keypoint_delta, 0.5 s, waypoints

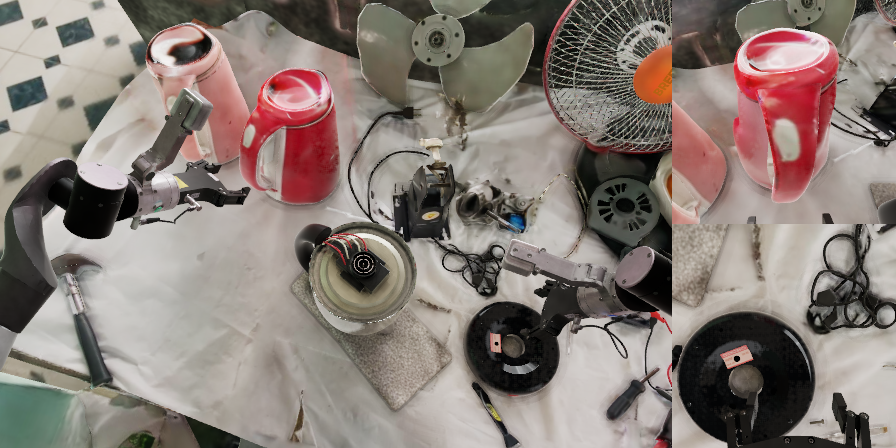R 339 829 223, -23 97 12, 44 0 90, 71. L -183 733 423, 47 70 53, 75 0 -66, 65. Camera 901, 0 91 42, 100 0 0

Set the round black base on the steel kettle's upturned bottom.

R495539499500500498500501498 L500501500502500498495500503
